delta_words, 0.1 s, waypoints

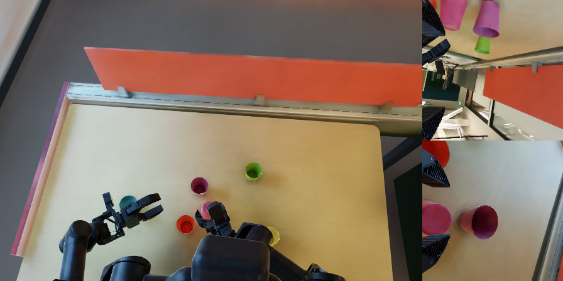R -3 1374 319, -34 69 63, 88 0 48, 67. L -175 1285 327, 87 10 47, 2 -98 17, 94. Camera 1495, 1 91 41, 100 -1 0

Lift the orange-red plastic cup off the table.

R left 20 near 20 tipaway 1 ccw 3 tipleft 1 open 17 L right 1 up 1 tipaway 0 open 1
